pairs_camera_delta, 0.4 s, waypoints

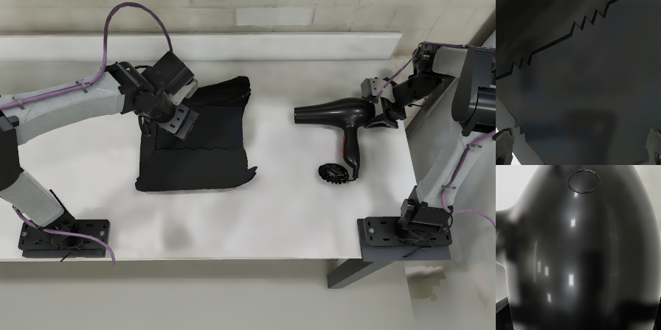R 319 -142 1048, -64 32 70, -2 -92 39, 77. L -175 -110 931, 11 10 99, 86 48 -15, 80. Camera 942, 2 -41 -91

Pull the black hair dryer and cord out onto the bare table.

R: position x=+2 y=+6 z=+3 rotation rx=-1.2 ry=+1.5 rz=-1.0 grip=-10 | L: position x=+11 y=-2 z=+1 rotation rx=-0.4 ry=+2.9 rz=+0.7 grip=+1
